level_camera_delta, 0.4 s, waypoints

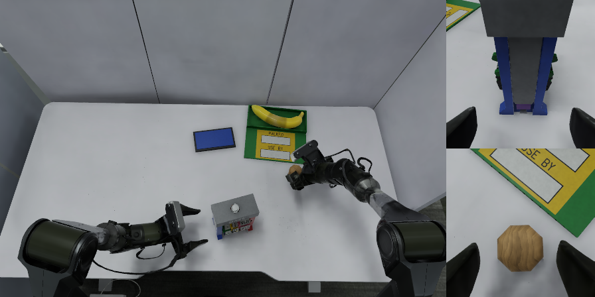R 245 891 383, -30 87 39, 81 2 59, 64. L -48 875 211, 82 51 24, 29 0 -96, 79. Camera 952, 2 89 46, 100 -2 0

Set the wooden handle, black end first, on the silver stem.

R493511511501500500499 L500500500500500500501
